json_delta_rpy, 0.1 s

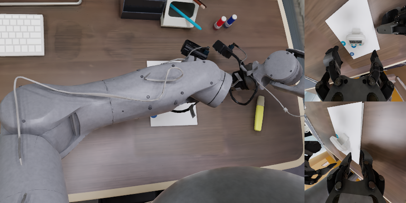R 358 -167 40, 2 65 -76, -2 -76 -65, 24. L 343 -67 88, 17 -9 -98, -49 -87 0, 89. Camera 155 186 850, 20 -23 -95, -9 -97 21

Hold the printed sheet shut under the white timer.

{"right": {"position": {"x": -0.6, "y": -9.8, "z": 20.6}}, "left": {"position": {"x": -3.1, "y": 12.2, "z": 14.9}, "rotation": {"roll": 0.1, "pitch": 0.1, "yaw": 0.2}, "grip": 0.74}}
